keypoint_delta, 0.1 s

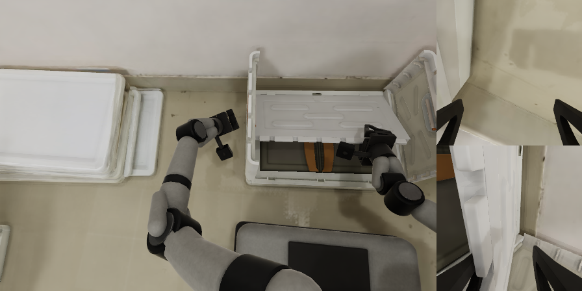R 386 792 287, 3 59 80, 4 -80 59, 46. L -57 866 360, 19 88 43, -92 32 -24, 89. Camera 969, -7 95 31, 100 8 0

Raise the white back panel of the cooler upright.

R502453533503502499502494503 L500500500495501499504499501
